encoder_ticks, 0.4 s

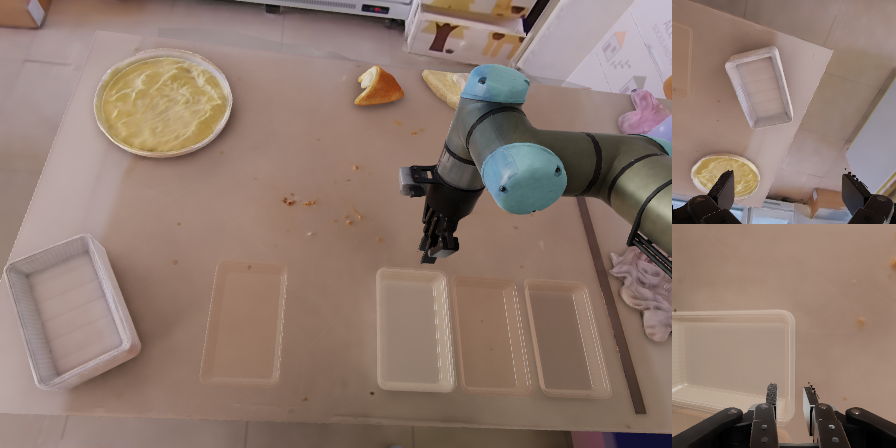R joints 76 -79 111 -102 -89 94, 436 -269 92, -33 10 -94, 90 -27 -35, 24. L joints 72 -127 111 -103 -82 -16, 375 368 426, 48 1 -87, -2 100 0, 87. Camera 246 36 750, 37 -22 -90, -25 -96 13
2918,1154,3305,890,1031,3113,24,2870,609,3315,874,1119,1869,87

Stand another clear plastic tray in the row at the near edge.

2917,1157,3324,870,1030,3112,24,2870,609,3315,874,1119,1869,87
